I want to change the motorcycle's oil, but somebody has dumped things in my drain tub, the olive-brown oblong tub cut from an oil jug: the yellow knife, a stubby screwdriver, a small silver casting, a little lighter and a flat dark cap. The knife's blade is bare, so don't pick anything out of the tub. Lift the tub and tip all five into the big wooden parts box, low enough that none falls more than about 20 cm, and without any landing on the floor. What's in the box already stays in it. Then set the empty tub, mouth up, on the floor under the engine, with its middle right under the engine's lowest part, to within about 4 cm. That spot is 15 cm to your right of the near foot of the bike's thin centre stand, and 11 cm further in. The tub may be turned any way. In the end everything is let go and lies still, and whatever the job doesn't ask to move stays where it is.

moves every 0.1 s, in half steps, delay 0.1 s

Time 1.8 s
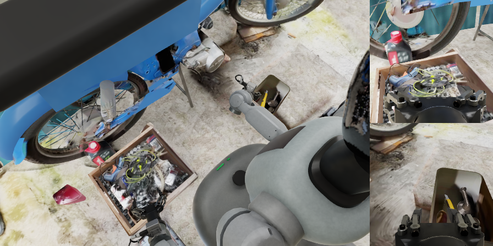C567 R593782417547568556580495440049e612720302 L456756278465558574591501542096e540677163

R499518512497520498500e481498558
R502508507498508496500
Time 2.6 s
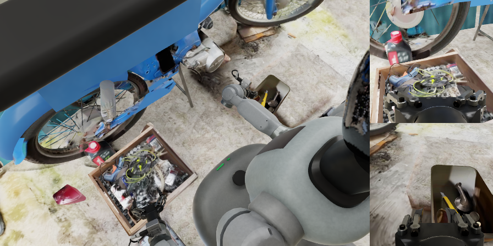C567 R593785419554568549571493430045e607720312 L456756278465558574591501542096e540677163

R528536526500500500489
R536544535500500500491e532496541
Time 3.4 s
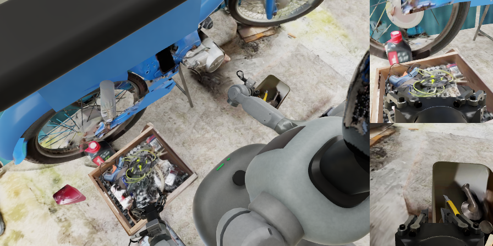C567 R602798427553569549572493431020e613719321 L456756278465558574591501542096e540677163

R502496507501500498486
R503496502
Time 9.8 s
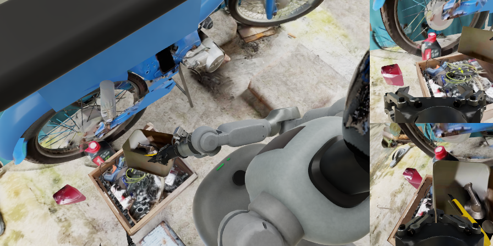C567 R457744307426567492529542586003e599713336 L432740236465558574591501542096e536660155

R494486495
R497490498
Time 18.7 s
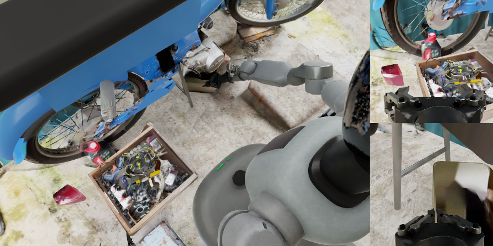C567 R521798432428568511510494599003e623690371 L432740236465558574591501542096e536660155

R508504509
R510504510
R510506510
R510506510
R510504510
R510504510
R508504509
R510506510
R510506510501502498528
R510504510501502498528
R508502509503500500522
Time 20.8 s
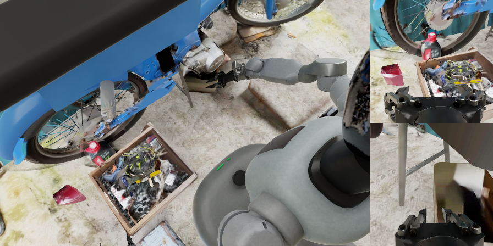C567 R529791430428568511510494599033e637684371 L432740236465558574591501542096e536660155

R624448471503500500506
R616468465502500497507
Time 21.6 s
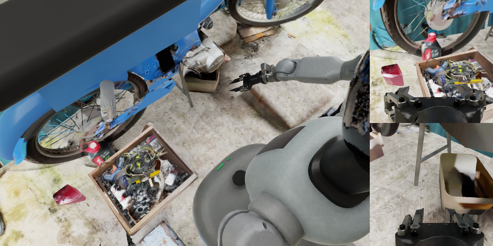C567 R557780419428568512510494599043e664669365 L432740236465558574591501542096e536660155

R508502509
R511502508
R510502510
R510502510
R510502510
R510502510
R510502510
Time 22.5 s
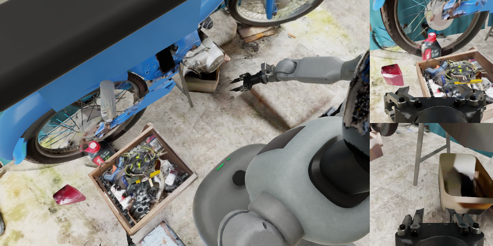C567 R557780419428568512511493599043e664668365 L432740236465558574591501542096e536660155

hold
hold
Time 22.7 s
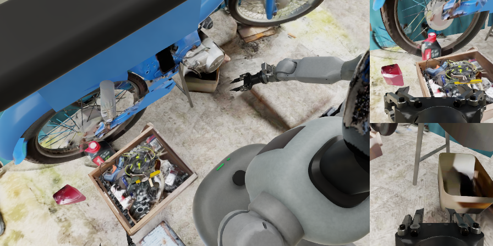C567 R558780420428568513511493599043e664668365 L432740236465558574591501542096e536660155

hold
hold
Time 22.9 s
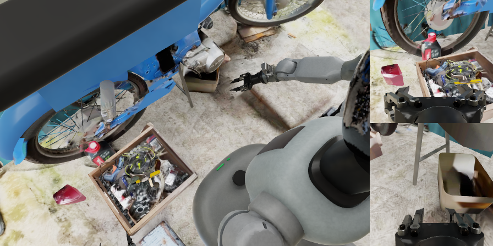C567 R558780420428568513511493599043e664668365 L432740236465558574591501542096e536660155

hold
hold
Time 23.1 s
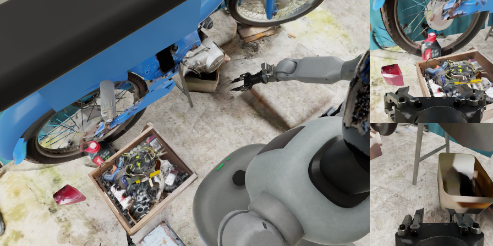C567 R558780420428568513511493599043e665668365 L432740236465558574591501542096e536660155

hold
hold
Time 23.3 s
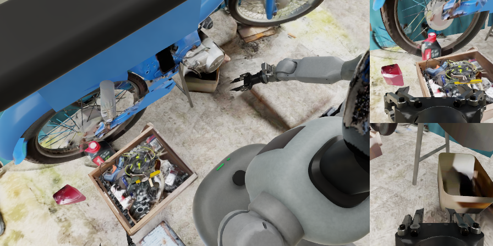C567 R558780420428568513511493599043e665668365 L432740236465558574591501542096e536660155

hold
hold
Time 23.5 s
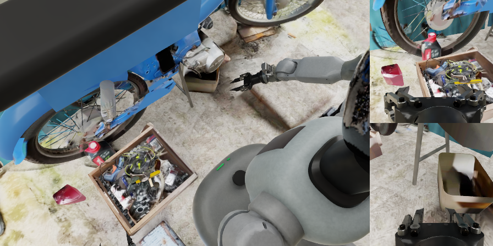C567 R558780420428568513511493599043e665668365 L432740236465558574591501542096e536660155

hold
hold
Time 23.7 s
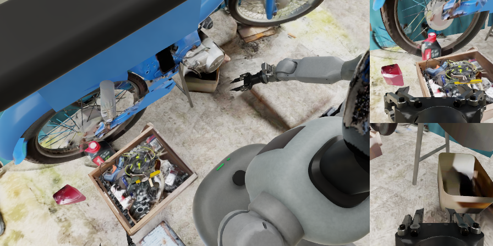C567 R558780420428568513511493599043e665668365 L432740236465558574591501542096e536660155

done
